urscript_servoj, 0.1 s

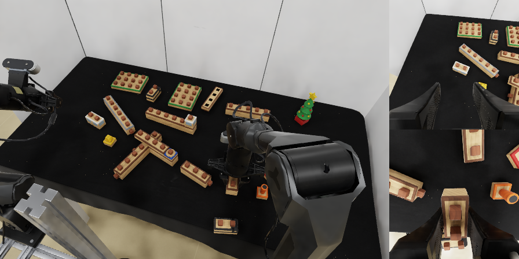R joints 30 98 -48 -2 45 22, 241 -179 75, 1 0 -100, 15 -99 0, 31. L joints 12 45 -31 -4 36 5, 232 352 225, 66 12 -74, 18 -98 0, 48. Camera -133 -193 736, 60 20 -77, 32 -95 0
servoj([0.5265, 1.7091, -0.8378, -0.0414, 0.7796, 0.3803]) # right
rq_move(177) # right
servoj([0.2114, 0.7927, -0.5401, -0.0749, 0.6211, 0.0875]) # left
rq_move(134) # left

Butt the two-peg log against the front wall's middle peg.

servoj([0.6609, 1.6853, -0.9955, -0.0179, 0.9637, 0.6582]) # right
rq_move(255) # right
